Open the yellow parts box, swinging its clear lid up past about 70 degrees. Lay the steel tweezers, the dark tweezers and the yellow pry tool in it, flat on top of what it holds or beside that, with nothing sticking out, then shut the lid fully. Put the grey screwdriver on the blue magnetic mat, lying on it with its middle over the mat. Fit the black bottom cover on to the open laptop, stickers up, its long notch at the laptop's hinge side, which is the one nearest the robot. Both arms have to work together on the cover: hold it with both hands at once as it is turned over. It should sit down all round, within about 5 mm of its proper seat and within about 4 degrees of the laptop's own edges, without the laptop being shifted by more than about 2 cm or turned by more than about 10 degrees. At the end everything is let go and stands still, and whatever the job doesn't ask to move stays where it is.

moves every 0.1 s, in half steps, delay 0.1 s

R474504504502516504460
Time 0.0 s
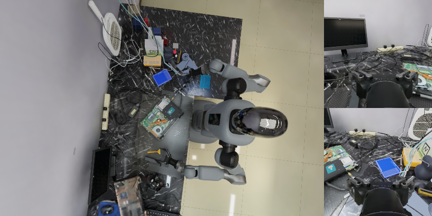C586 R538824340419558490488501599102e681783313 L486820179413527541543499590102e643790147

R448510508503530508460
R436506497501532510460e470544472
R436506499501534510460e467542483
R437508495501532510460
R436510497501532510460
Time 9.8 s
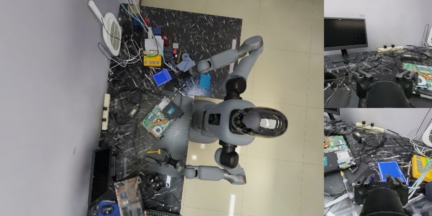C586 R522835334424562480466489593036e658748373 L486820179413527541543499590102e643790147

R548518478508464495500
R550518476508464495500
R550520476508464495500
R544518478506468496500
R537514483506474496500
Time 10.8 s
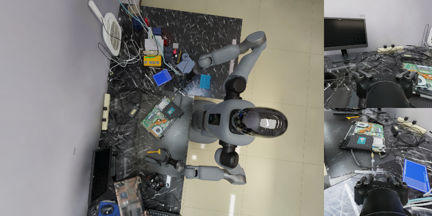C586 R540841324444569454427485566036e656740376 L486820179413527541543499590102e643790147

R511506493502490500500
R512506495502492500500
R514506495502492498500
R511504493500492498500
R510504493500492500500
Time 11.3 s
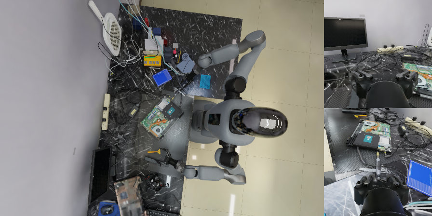C586 R543842322448569450421484560036e655739376 L486820179413527541543499590102e643790147

R508504497
R504502500
hold
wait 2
R491514491
R483524483
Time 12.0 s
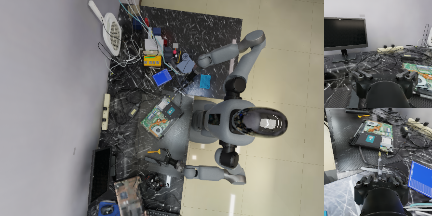C586 R543843322449570449420484558036e653739377 L486820179413527541543499590102e643790147

R487520483
R491516487
R489516489
R491516489
R495510492502498498500
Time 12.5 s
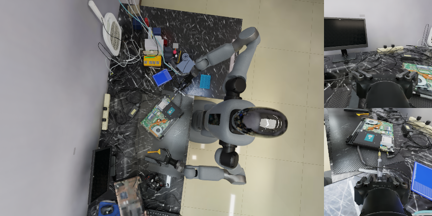C586 R540848318449570449420484558036e643738382 L486820179413527541543499590102e643790147

R496508494
R494508494
R496510494
R495508492
R493508492
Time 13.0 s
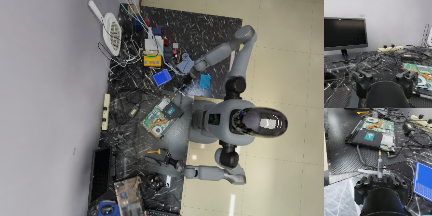C586 R538850317450570450420484558036e637737384 L486820179413527541543499590102e643790147

R496506494
hold
hold
hold
hold
R500500500500500500464
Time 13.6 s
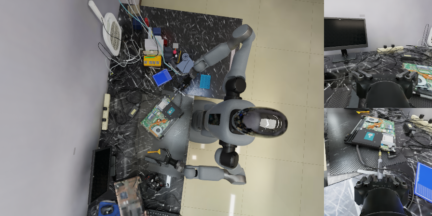C586 R538851316450570449420484558036e634736385 L486820179413527541543499590102e643790147

R500500500500500500464
R500500500500500500476
R500500500500500500484
R500500500500500500484
R500500500500500500484
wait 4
R505494508
R509486513498502502490
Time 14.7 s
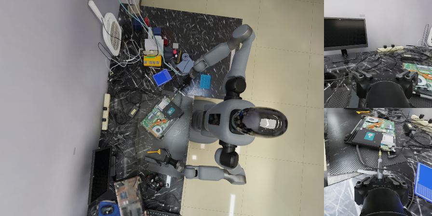C586 R538851316451570449419485557017e638737384 L486820179413527541543499590102e643790147

R519486533498518502490
R532492544500532500490
R540496549500538500490
R538492549498540500490
R540494551498540500490
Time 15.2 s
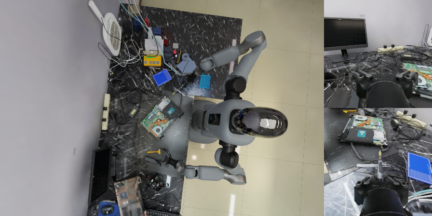C586 R545849328439570463437484576017e660739373 L486820179413527541543499590102e643790147

R540494551500540500490
R538490549500536500490
R534484548500532500490
R524466544500520500490
R515450537500508500490e548492442
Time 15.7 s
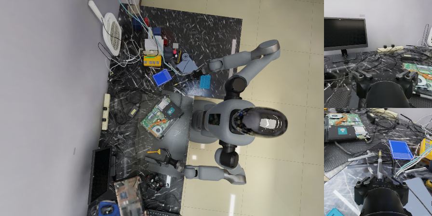C586 R554845341431570482461485591017e677738358 L486820179413527541543499590102e643790147

R497450532502506502490e536508453
R482456531500508502490
R459474517498508504490
R445490510500510504490e485544513
R436498499500510504490e476554522
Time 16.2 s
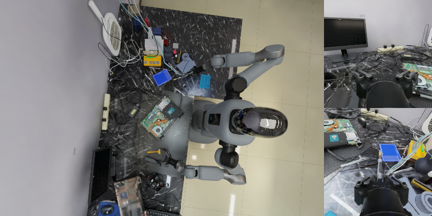C586 R548838347429569487468485594017e680741354 L486820179413527541543499590102e643790147

R430496497498512506490
R429498495498510506490
R430500497498510504490
R430502499498510504490
R430502499500510504490
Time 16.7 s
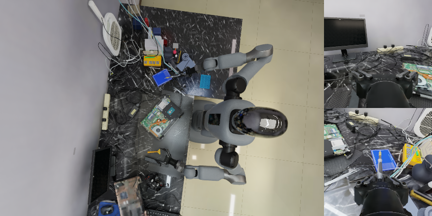C586 R532838348425566494478484596017e672752360 L486820179413527541543499590102e643790147

R434504499500510504490
R434504497498510504490
R440516497498508504490
R446522496500506504490
R470516498
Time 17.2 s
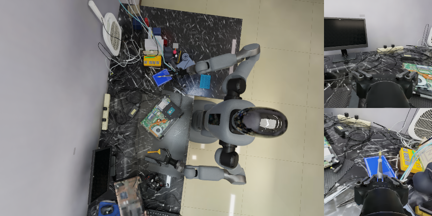C586 R514841348423563501489484598017e659764367 L486820179413527541543499590102e643790147

R480520498e470502520
R482526499e468500521
R486528499
R488520499
R490514501
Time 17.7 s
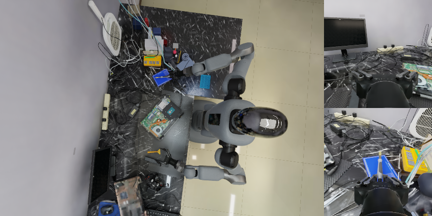C586 R510846347423564501489484598017e652767370 L486820179413527541543499590102e643790147

R492512501
R496512500
R496512500
R496512500e490500505
R498512500e490498507
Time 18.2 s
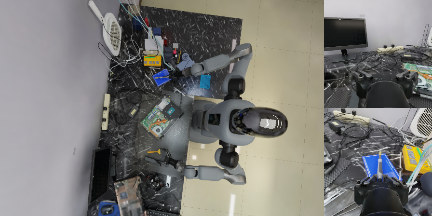C586 R509850347423563501489484598017e650769370 L486820179413527541543499590102e643790147

R500508500
hold
hold
hold
hold
R498500500500500500514
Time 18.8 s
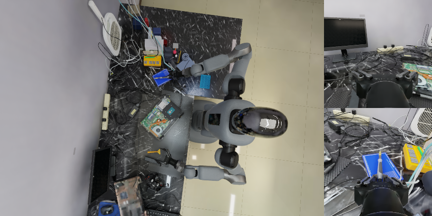C586 R509851347423563501489484598017e650769371 L486820179413527541543499590102e643790147

R498500500500500500514
R500500500500500500511
hold
hold
hold
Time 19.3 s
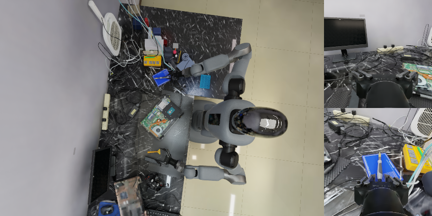C586 R509850347423563501489484598029e650768371 L486820179413527541543499590102e643790147

hold
R510478501
R518454503
R522444496500502498500
R523448492498504496500
R526462478495510492500
R528476472493516489500
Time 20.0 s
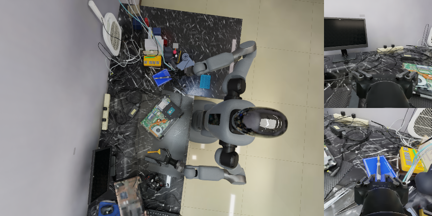C586 R515840347425566505493485599029e654764371 L486820179413527541543499590102e643790147

R531486455489522485500e492508501
R528490454489526485500e478518506
R530494444491522483500
R528494444489524483500
R524492442487524483500e464566481
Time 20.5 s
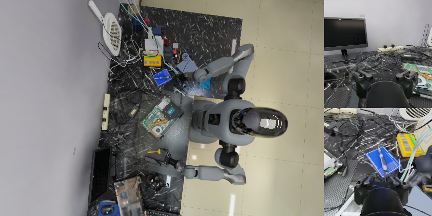C586 R524840338441579515516493599029e652772367 L486820179413527541543499590102e643790147

R524492444487524483500e451558490
R522492448489524485500
R524494446489526485500
R524494444487526483500e431552489
R522494444487526483500e351420616
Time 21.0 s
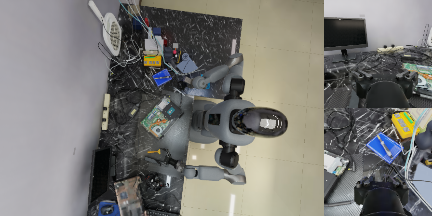C586 R532840327458589519538498593029e641786362 L486820179413527541543499590102e643790147

R510492473495512490500
R520496498503510490500e381380596
R522498478497516488500
R517496483497514488500
R504494494500506494500
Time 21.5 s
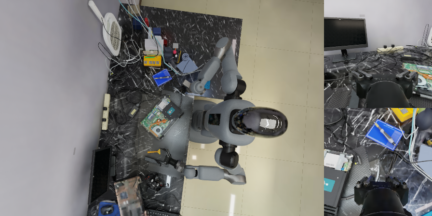C586 R538840317472594517553500585029e612767381 L486820179413527541543499590102e643790147

R502496494500506496500e453464510
R509500489498510494500e450464508
R505498492500508496500
R503498492500506496500
R505498488498504496500
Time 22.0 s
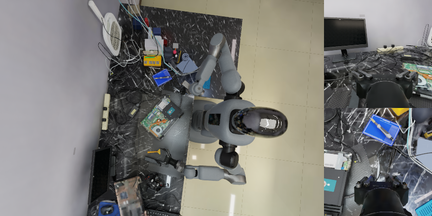C586 R541840315479596517559499581029e599758384 L486820179413527541543499590102e643790147

R505498490498504496500
R507500489498506496500
R503500492498506496500
R502500496
hold
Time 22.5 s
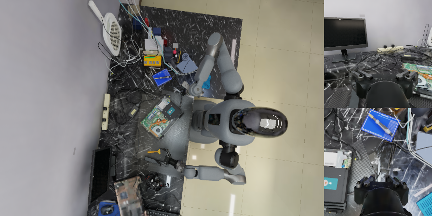C586 R542840313482597516562498578029e594756384 L486820179413527541543499590102e643790147

hold
hold
R496522502500500500494
R494540504500502500494
R498536504500502498495
R498528502
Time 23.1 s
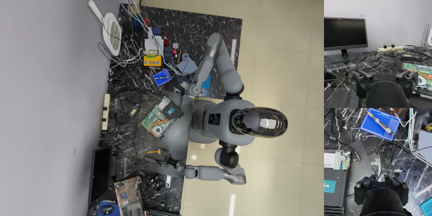C586 R541845313483597516563498577024e594757383 L486820179413527541543499590102e643790147

R494526502e486492499
R498526502e482488499
R496518504
R496514502
R494512502
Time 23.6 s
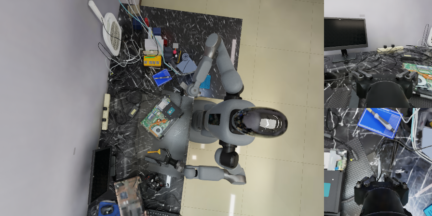C586 R540851314483597516563498577023e592756383 L486820179413527541543499590102e643790147

R498514502
R498512500e486490499
R500508500e482486499
R498504500
R500506500
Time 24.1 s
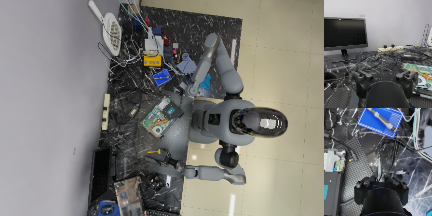C586 R540853315483597516563498577023e590755383 L486820179413527541543499590102e643790147

R498506498
R498504500
Re492494499
Re492494499
hold
hold
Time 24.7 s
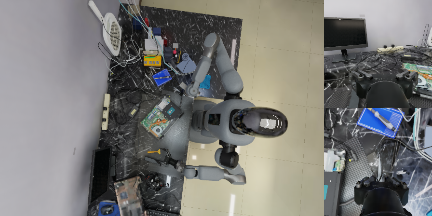C586 R540853314483597516563498578023e589754383 L486820179413527541543499590102e643790147

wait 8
R500504500500502500494
R500504500500502500494
R500504500500500500488
R500504500500500500490
R502502500500500500492
